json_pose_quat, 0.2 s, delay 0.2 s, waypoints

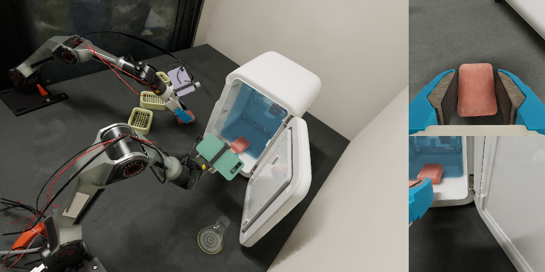R 576 -261 104, 87 29 -39, 31 -95 -1, 51. L 558 23 45, 70 -4 -72, -8 -100 -2, 54. Camera 14 -653 786, 52 50 -69, 83 -50 27
{"right": {"position": [0.576, -0.261, 0.104], "rotation": [0.091, -0.823, -0.130, -0.546], "gripper": 0.051}, "left": {"position": [0.558, 0.023, 0.045], "rotation": [0.006, 0.926, -0.040, 0.376], "gripper": 0.054}}

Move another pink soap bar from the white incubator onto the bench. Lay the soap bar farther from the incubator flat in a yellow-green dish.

{"right": {"position": [0.509, -0.256, 0.114], "rotation": [0.086, -0.820, -0.128, -0.551], "gripper": 0.040}, "left": {"position": [0.551, 0.050, 0.085], "rotation": [0.015, 0.922, -0.037, 0.385], "gripper": 0.041}}
